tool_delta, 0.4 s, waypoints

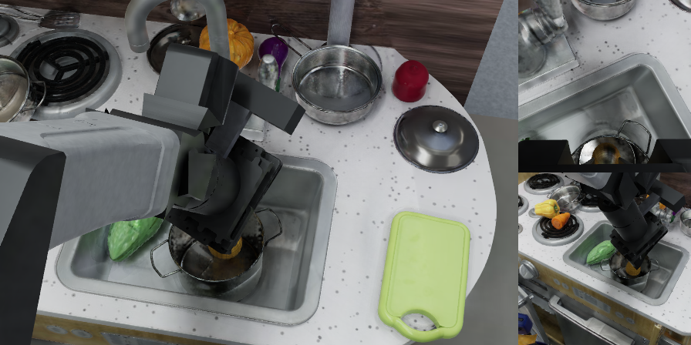R -39 624 352, 30 86 42, 81 0 -58, 24. Camera 683, 0 83 56, 100 0 0

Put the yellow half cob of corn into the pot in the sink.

R489501516500497499476
